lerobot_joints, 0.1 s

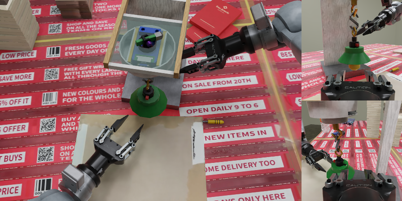R joints 34 57 -92 43 89 15 -78, 631 -103 154, 1 90 -43, 100 -1 0, 40. L joints -3 -35 77 -107 -60 -26 -23, 525 26 62, 76 -65 -11, -65 -76 -1, 49. Camera 126 24 840, 51 -6 -86, -11 -99 0
{"right_j1.pos": 33.9, "right_j2.pos": 56.8, "right_j3.pos": -91.7, "right_j4.pos": 42.7, "right_j5.pos": 89.1, "right_j6.pos": 15.2, "right_j7.pos": -77.7, "right_grip.pos": 40, "left_j1.pos": -3.0, "left_j2.pos": -35.2, "left_j3.pos": 77.4, "left_j4.pos": -107.4, "left_j5.pos": -59.7, "left_j6.pos": -26.4, "left_j7.pos": -23.5, "left_grip.pos": 48}

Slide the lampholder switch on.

{"done": true}
